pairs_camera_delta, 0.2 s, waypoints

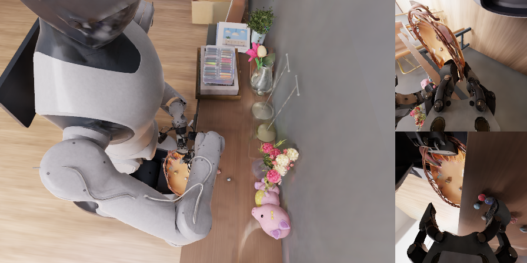R -20 153 986, -27 43 86, 96 12 24, 121. L -75 111 1104, 9 94 32, 8 -33 94, 8. Camera 972, 0 -44 -90

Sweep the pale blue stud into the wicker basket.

R: position x=-31 y=+2 z=-1 rotation rx=+0.1 ry=-1.3 rz=+0.7 | L: position x=+0 y=+0 z=+0 rotation rx=-0.1 ry=+0.0 rz=+0.0 grip=-8
